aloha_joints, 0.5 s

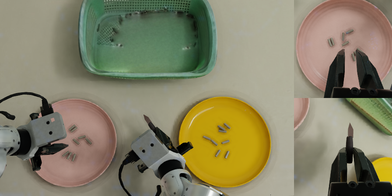R joints -24 -36 48 -38 49 61 -42, 276 -15 57, 77 33 -55, 59 -71 39, 11. L joints -9 69 -8 -24 -23 44 -63, 235 175 71, 24 -53 -81, -91 -41 0, 17. Camera 81 -18 927, 30 3 -95, 11 -99 0
[-0.152, 1.207, -0.138, -0.425, -0.394, 0.776, -1.096, 0.21, -0.417, -0.625, 0.840, -0.658, 0.857, 1.073, -0.741, 0.13]

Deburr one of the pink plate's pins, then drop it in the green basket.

[-0.583, 1.067, -0.576, -0.028, -0.072, 0.207, -1.448, 0.15, -0.620, -1.002, 1.328, -0.572, 0.112, 0.537, -0.484, 0.00]
